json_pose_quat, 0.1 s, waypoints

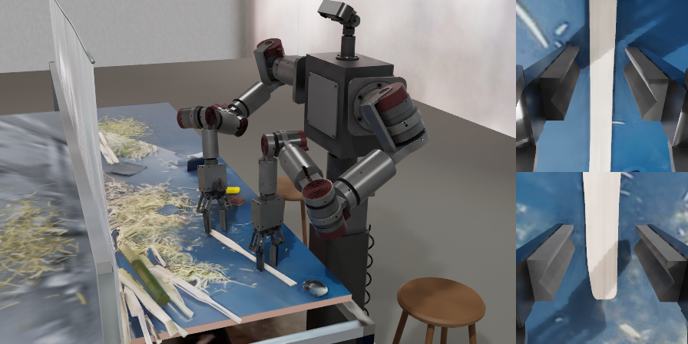R 385 10 24, 3 27 -96, 95 28 11, 45. L 310 262 14, 0 -1 -100, -96 -29 0, 33. Camera 851 1678 841, -32 -88 -34, -94 34 0
{"right": {"position": [0.385, 0.010, 0.024], "rotation": [0.069, -0.589, -0.797, -0.119], "gripper": 0.045}, "left": {"position": [0.310, 0.262, 0.014], "rotation": [0.002, 0.803, -0.596, 0.002], "gripper": 0.033}}

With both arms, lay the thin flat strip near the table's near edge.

{"right": {"position": [0.386, 0.009, 0.024], "rotation": [0.070, -0.592, -0.795, -0.115], "gripper": 0.046}, "left": {"rotation": [0.001, 0.803, -0.596, 0.001], "gripper": 0.032}}
